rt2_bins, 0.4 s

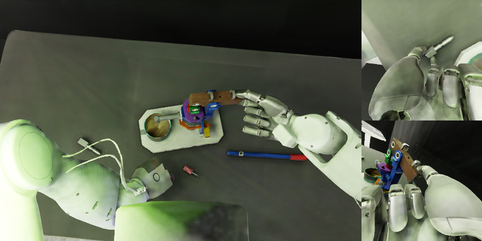R 488 -132 199, 35 91 22, 4 -25 97, 25, tips -50 -74 198, -48 -108 198, -29 -73 101, -9 -77 96, 10 -85 87. L 298 70 15, 11 13 -99, 75 -66 0, 27, tips -45 78 195, -44 113 194, -23 80 98, -2 81 92, 15 86 84. Camera 175 2 1053, 28 0 -96, 0 -100 0

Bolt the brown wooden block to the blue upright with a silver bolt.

0 128 128 128 128 128 128 255 128 128 128 128 128 128 128 128 128 128 128 128 128 128 128 129 128 124 130 128 126 189 128 128 128 128 128 128 128 128 128 128 128 128 128 128 128
